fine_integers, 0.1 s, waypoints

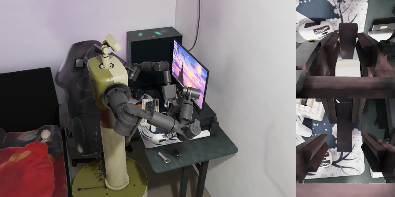R 427 -85 159, 8 44 -90, 99 -17 0, 50. L 435 -36 150, -5 -50 -87, 99 -16 4, 24. Camera -292 -1392 1320, 31 77 -56, 93 -37 0
42740,-8526,15936,-21456,-18080,-5052,5017,43499,-3555,15015,20916,17508,-5170,2393

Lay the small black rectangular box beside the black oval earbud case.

42809,-8002,14919,-21441,-18079,-4986,1036,43448,-3849,15430,20929,17446,-5201,0
